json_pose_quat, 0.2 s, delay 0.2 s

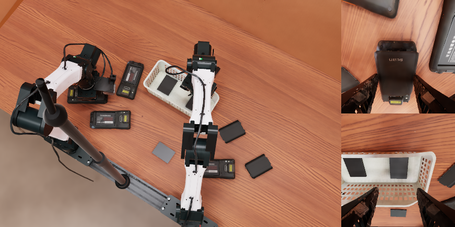R 386 -54 116, -1 0 -100, -2 -100 0, 59. L 208 295 46, 0 0 -100, -86 -50 0, 59. Camera -54 -205 1394, 24 15 -96, 52 -85 0
{"right": {"position": [0.386, -0.054, 0.116], "rotation": [0.000, 1.000, -0.011, -0.003], "gripper": 0.059}, "left": {"position": [0.208, 0.295, 0.046], "rotation": [0.001, -0.867, 0.498, -0.002], "gripper": 0.059}}

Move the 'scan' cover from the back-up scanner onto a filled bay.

{"right": {"gripper": 0.058}, "left": {"position": [0.207, 0.298, 0.036], "rotation": [0.000, -0.866, 0.501, -0.001], "gripper": 0.048}}
